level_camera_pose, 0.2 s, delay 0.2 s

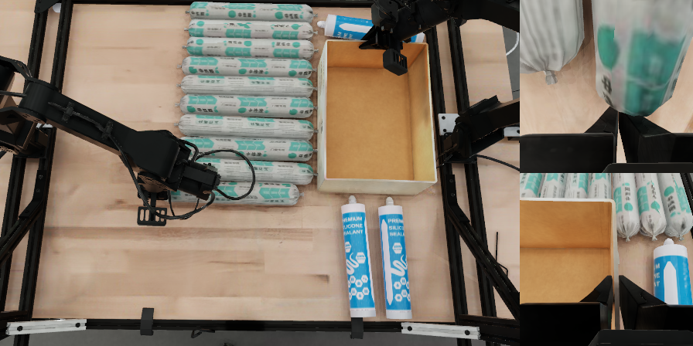R 225 813 494, -63 78 3, 4 -1 100, 3. L -215 895 204, -24 97 1, -2 0 -100, 0. Camera 915, 1 97 25, 100 -1 0
R556703373437578503504499600003 L446724301476597501498500400000

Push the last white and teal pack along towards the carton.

R556703374437578503504499600000 L453723301476597501498501400000
